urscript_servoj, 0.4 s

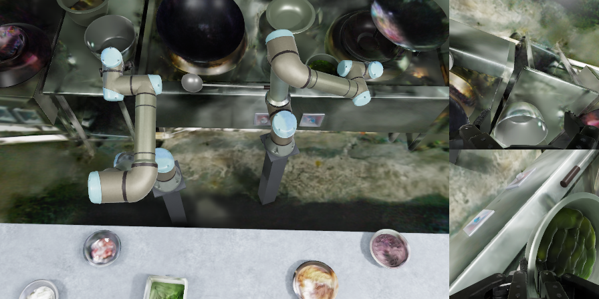R joints -11 -95 123 -100 -62 -41, 193 -680 170, 53 18 -83, 74 38 55, 12. L joints 73 -126 112 -104 -81 -14, 377 374 444, 50 2 -87, -1 100 2, 88. Camera -880 293 1920, 44 -15 -89, -32 -95 0
servoj([-0.1958, -1.6544, 2.1440, -1.7494, -1.0766, -0.7183]) # right
rq_move(221) # right
servoj([1.2755, -2.2061, 1.9476, -1.8185, -1.4168, -0.2502]) # left
rq_move(0) # left

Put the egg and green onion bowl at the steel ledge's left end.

servoj([0.0561, -1.7396, 2.1659, -1.8123, -1.0938, -0.4720]) # right
rq_move(255) # right
